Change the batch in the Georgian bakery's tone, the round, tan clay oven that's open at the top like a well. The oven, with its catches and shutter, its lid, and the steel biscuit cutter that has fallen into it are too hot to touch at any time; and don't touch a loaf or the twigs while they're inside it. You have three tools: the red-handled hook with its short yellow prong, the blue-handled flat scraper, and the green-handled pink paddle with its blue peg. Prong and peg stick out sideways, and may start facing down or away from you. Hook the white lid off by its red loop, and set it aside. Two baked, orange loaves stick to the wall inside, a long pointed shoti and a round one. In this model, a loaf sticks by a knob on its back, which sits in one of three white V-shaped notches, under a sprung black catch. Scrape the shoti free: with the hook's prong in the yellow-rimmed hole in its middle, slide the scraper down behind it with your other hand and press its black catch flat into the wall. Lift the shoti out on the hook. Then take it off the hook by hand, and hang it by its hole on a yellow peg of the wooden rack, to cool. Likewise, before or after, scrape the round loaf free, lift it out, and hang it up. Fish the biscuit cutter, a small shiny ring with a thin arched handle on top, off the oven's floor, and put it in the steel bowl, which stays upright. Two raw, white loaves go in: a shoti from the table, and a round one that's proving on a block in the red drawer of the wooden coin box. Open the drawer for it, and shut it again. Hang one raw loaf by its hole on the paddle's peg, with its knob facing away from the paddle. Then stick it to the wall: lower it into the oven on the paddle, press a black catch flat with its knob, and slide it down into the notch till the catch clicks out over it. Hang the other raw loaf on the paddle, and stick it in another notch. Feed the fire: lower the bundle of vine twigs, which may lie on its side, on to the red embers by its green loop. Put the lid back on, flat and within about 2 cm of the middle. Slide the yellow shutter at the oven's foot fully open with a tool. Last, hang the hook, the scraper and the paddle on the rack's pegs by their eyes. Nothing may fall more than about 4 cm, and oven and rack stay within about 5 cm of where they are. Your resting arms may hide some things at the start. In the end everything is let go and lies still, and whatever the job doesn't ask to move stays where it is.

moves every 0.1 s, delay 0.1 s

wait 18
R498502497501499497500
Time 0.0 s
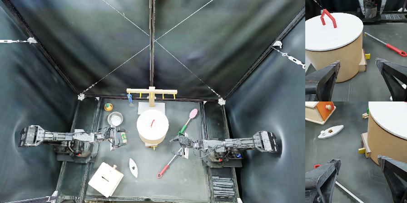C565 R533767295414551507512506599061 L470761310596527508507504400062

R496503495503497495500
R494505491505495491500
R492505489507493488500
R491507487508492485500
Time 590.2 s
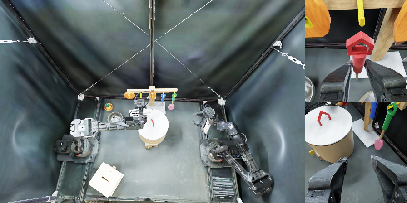C565 R566737333427552543552502586038 L487762369496553585600503503017

L504487505503501499490
L503488505503501499490
L503488505502502499490
L504488505502502499490
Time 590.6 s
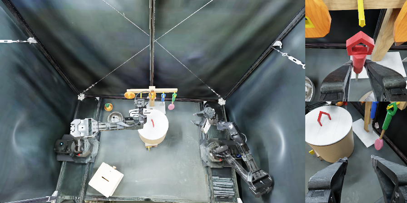C565 R566737333427552543552502586038 L487762369496553585600503503017

L504488505502502499490
L504488506503501499490
L504488506503501499490
L503487505503501498490
L504487505502502499490
L504488505502502499490
L504488505503502499490
L503488505503502499490
L503483508503502498490
L503478509503502497490
L503476510503503496490
L503475511503503496490
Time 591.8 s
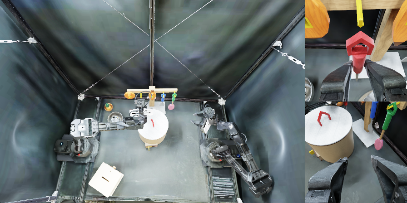C565 R566737333427552543552502586038 L487761369497553585600502502017

L503475512503503497490
L503475511504503497490
L503478508503502497490
L502480507503502497490
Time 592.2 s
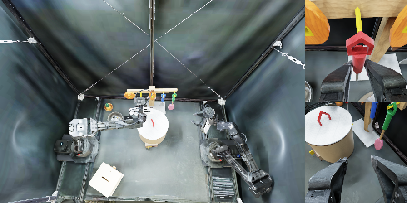C565 R566737333427552543552502586038 L488759371499553585600500501017

L502484506503502498490
L501489505502501499490
L501491505
L501494505502501500490
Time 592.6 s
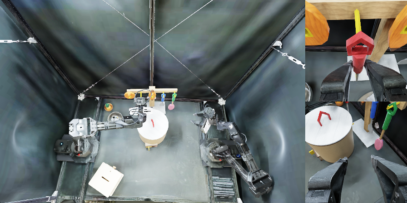C565 R566737333427552543552502586038 L488759371500553585600500501017

L501497504501501501490
L501497504
L500495504
L500493505
L500493505
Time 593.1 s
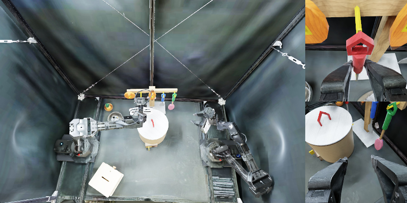C565 R566737333427552543552502586038 L488760371499554584600500501017

L501492505
L501492505
L501492505
L501492505
L501492505
L501493505
L501493505
L501493505
L501493505
L501493505
L501493504
L501494502
L501495501
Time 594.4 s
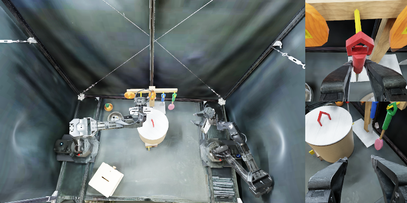C565 R566737333427552543552502586038 L488759372499553585600501500017

L502495500
L501495501
L501495501
L501495501
L501495500
L501495500
L501495500
L501496501
L501496500
L501497500
L500496500
L501494501
L502493501501499498490
L501492504
L499493508
L499498509
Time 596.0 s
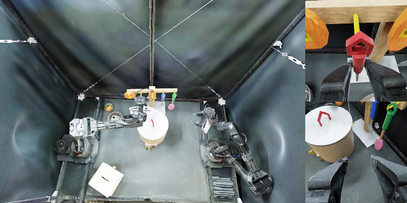C565 R566737333427552543552502586038 L488758373499552585600500501017

L500500508500500500490
L502500504
L502500504
L501500504
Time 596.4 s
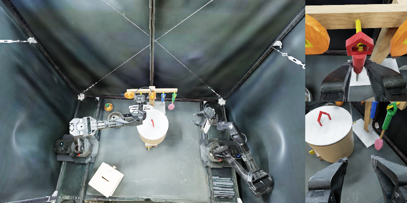C565 R566737333427552543552502586038 L488758375499552585600500501017

L501501505
L501501506
L501501504
hold
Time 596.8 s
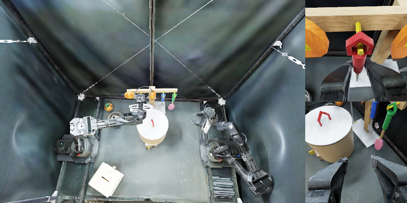C565 R566737333427552543552502586038 L488758377499552585600500501017

L501501500
L501502498
L501502498
L501501498
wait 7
L500502499
hold
hold
L501502503
L501503507499499500490
L501504508
L501503509
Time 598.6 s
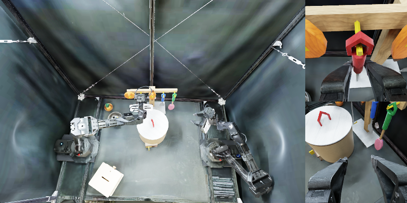C565 R566737333427552543552502586038 L488759377499552585600501501017

L498507507500500501490
L497511504500500502490
L497509502
L497506501
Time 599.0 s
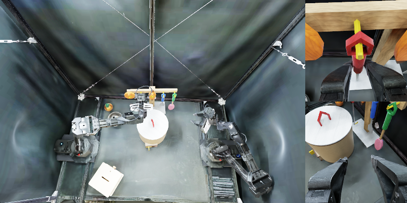C565 R566737333427552543552502586038 L488761379498552586600502501017

L499503502499500500490
L500500502
L500500502499499499522
L500500502499499499522
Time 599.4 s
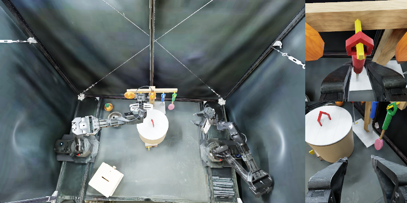C565 R566737333427552543552502586038 L488761379498552585600502501020

L500500502499499499518
L500499502
L500498502
L500498502
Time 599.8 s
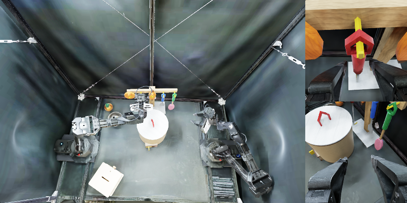C565 R566737333427552543552502586038 L488762379498552585600502501037

L500498502
L500489493
L500481484500500498500
L502474475
L506468468500501496500
L497469468500501498500
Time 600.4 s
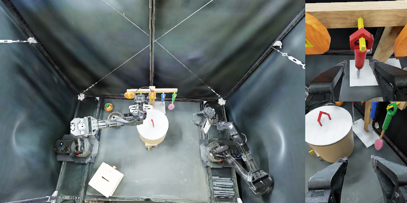C565 R566737333427552543552502586038 L487757373497553585600502502037

L488470471499501500500
L480468476
L477468479
L481472482
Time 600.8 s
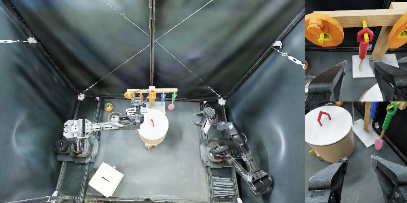C565 R566737333427552543552502586038 L482746365498553585600502502037

L485477485
L491487491
L496494495
L500499500
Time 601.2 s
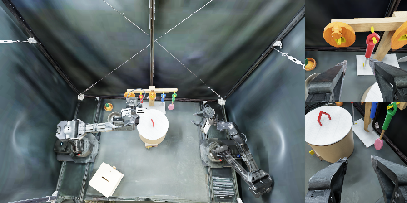C565 R566737333427552543552502586038 L478741362498553585600501502037

L502500502500500500500
L502500502
L503500501
L502499501
L502499501
L502499501
L502499501
L502499501
L502499501
L502499501
L502499501
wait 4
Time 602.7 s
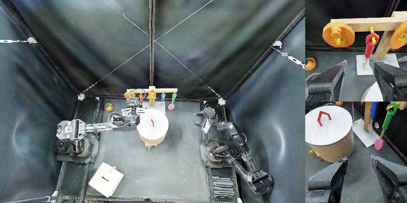C565 R566737333427552543552502586038 L479741362498553585600501502037

hold
hold
hold
hold
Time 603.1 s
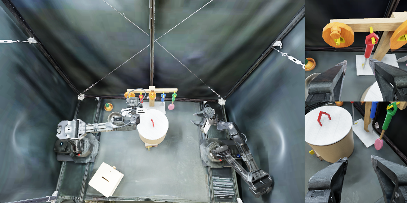C565 R566737333427552543552502586038 L479741362498553585600501502037

hold
hold
hold
hold
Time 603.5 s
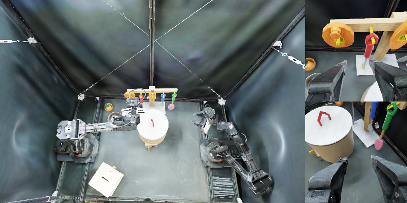C565 R566737333427552543552502586038 L479741362498553585600501502037

done
